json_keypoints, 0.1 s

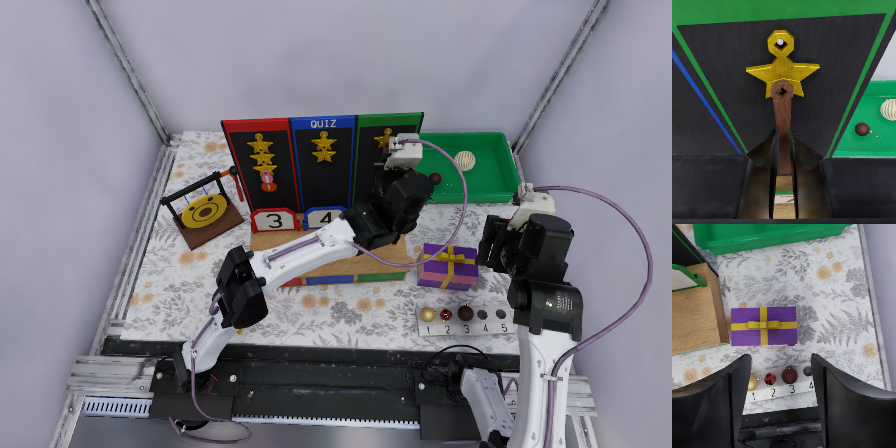R 227 -331 303, 81 -9 -57, -11 -99 0, 54. L 413 -111 319, 99 9 -8, 9 -99 -5, 10. Camera -148 -20 999, 51 1 -86, 4 -100 1
{"right": {"points": [129.2, -320.2, 372.0, 230.9, -294.0, 303.0, 222.9, -367.8, 303.2]}, "left": {"points": [293.7, -122.3, 329.5, 414.1, -126.1, 318.7, 411.4, -96.3, 320.1]}}

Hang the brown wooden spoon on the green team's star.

{"right": {"points": [129.2, -320.2, 371.9, 230.9, -293.6, 302.9, 222.9, -368.0, 303.0]}, "left": {"points": [295.3, -123.3, 328.8, 415.3, -122.3, 318.9, 413.6, -102.4, 319.7]}}
